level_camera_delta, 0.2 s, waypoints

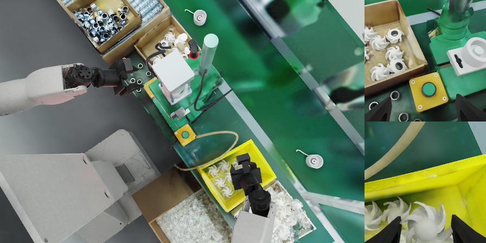R 210 1018 -54, -13 84 52, 96 -2 28, 51. L -166 940 262, 75 64 18, 29 -7 -96, 66. Camera 1117, -1 99 11, 100 1 0

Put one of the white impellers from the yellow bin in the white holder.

R457477474501504504458 L469501444466503500501
